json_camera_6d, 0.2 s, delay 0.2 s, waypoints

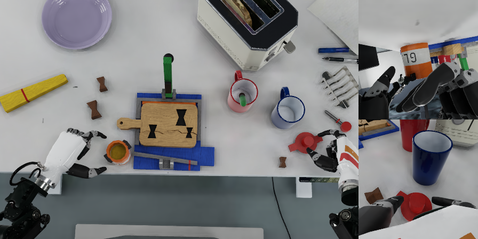R 345 57 1211, -63 -42 66, 62 -78 10, 39, tips -51 103 197, -57 161 213, -54 106 159, -75 108 152, -95 111 146. L -197 84 1227, 93 3 37, 2 -100 4, 72, tips 32 91 188, 35 192 196, 42 129 142, 58 138 132, 77 145 123. Camera 1260, 0 -22 -97
{"right": {"position": [0.345, 0.057, 1.211], "rotation": [-0.471, -0.469, -0.747, 0.620, -0.778, 0.098], "gripper": 0.039, "thumb": [-0.051, 0.103, 0.197], "index": [-0.057, 0.161, 0.213], "middle": [-0.054, 0.106, 0.159], "ring": [-0.075, 0.108, 0.152], "little": [-0.095, 0.111, 0.146]}, "left": {"position": [-0.197, 0.084, 1.227], "rotation": [-0.375, 0.033, 0.926, 0.015, -0.999, 0.042], "gripper": 0.072, "thumb": [0.032, 0.091, 0.188], "index": [0.035, 0.192, 0.196], "middle": [0.042, 0.129, 0.142], "ring": [0.058, 0.138, 0.132], "little": [0.077, 0.145, 0.123]}}

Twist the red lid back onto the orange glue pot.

{"right": {"position": [0.342, 0.058, 1.220], "rotation": [-0.472, -0.470, -0.746, 0.621, -0.778, 0.097], "gripper": 0.044, "thumb": [-0.051, 0.103, 0.197], "index": [-0.057, 0.161, 0.213], "middle": [-0.054, 0.106, 0.159], "ring": [-0.075, 0.108, 0.152], "little": [-0.095, 0.111, 0.146]}, "left": {"position": [-0.197, 0.084, 1.227], "rotation": [-0.376, 0.034, 0.926, 0.016, -0.999, 0.043], "gripper": 0.069, "thumb": [0.032, 0.091, 0.188], "index": [0.035, 0.192, 0.196], "middle": [0.042, 0.129, 0.142], "ring": [0.058, 0.138, 0.132], "little": [0.077, 0.145, 0.123]}}
